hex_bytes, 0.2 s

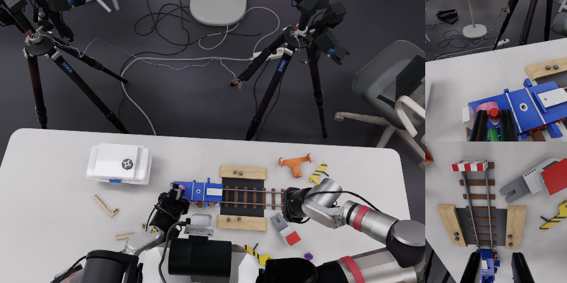R 255 1163 205, -23 97 9, -9 7 -99, 32. L -137 1218 267, 27 50 82, 95 2 -32, 12. Camera 1358, -1 93 37, 100 1 0

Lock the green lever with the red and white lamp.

800800800800800800A597E0800812800800800FFF
